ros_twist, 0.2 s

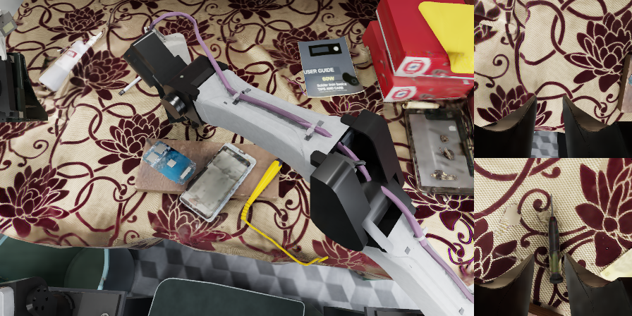R 416 147 41, 63 24 -74, 36 -93 0, 32. L 314 379 161, 55 0 -83, 1 -100 0, 27. Camera 54 -1 558, 43 5 -90, 5 -100 -3

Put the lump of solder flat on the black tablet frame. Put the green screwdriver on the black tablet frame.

right_twist: {linear: {x: 0.000, y: 0.000, z: -0.027}, angular: {x: 0.00, y: 0.00, z: 0.00}}
right_gripper: {position: 0.033}
left_twist: {linear: {x: 0.000, y: 0.000, z: 0.000}, angular: {x: 0.00, y: 0.00, z: 0.00}}
left_gripper: {position: 0.027}
